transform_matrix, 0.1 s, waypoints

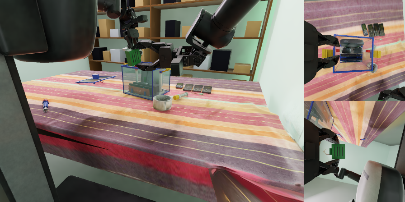R 254 -140 248, 0 100 -5, -26 5 96, 62. L 555 -25 203, -8 -27 -96, -96 29 0, 35. Camera -361 -415 321, 88 28 -38, 31 -95 0
right matrix: -0.965 -0.264 0.003 0.254 -0.010 0.048 0.999 -0.140 -0.263 0.963 -0.049 0.248; gripper: 0.062
left matrix: -0.274 -0.958 -0.085 0.555 -0.918 0.287 -0.274 -0.025 0.286 0.003 -0.958 0.203; gripper: 0.035

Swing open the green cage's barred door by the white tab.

right matrix: -0.946 -0.319 0.054 0.258 0.080 -0.068 0.994 -0.128 -0.314 0.945 0.090 0.296; gripper: 0.052
left matrix: -0.271 -0.958 -0.087 0.555 -0.914 0.285 -0.287 -0.024 0.300 0.002 -0.954 0.202; gripper: 0.036
